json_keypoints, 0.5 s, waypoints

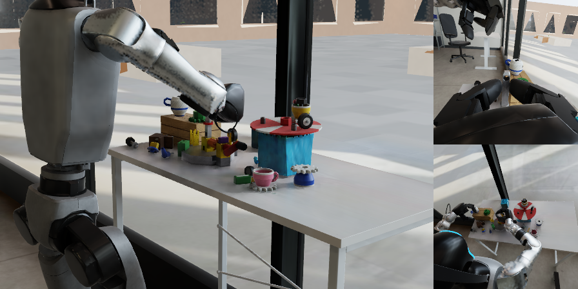R 366 28 155, 17 99 0, 98 -17 7, 8, tips -24 73 122, -22 87 115, -53 38 50. L 327 167 209, -6 -60 -80, 85 -45 27, 36, tips 22 60 122, 25 102 125, 50 39 48. Camera -589 -1060 372, 65 72 -22, 74 -67 1
{"right": {"points": [345.6, -90.6, 154.8, 351.9, 30.0, 153.6, 379.7, 25.3, 155.6], "thumb": [-23.6, 72.6, 121.9], "index": [-22.1, 86.7, 115.3], "middle": [-53.4, 37.5, 50.1]}, "left": {"points": [334.2, 238.0, 305.2, 351.1, 153.9, 216.6, 303.1, 179.1, 201.5], "thumb": [22.5, 60.1, 122.3], "index": [24.8, 101.6, 125.2], "middle": [49.7, 39.1, 47.8]}}

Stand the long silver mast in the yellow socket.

{"right": {"points": [344.0, -88.6, 153.8, 357.3, 31.1, 151.9, 376.9, 27.2, 153.4], "thumb": [-23.6, 72.8, 121.8], "index": [-22.1, 86.8, 115.3], "middle": [-53.4, 37.6, 50.0]}, "left": {"points": [333.3, 238.0, 305.4, 353.2, 152.4, 217.7, 299.5, 180.6, 200.7], "thumb": [22.3, 61.2, 122.2], "index": [24.4, 100.4, 124.9]}}
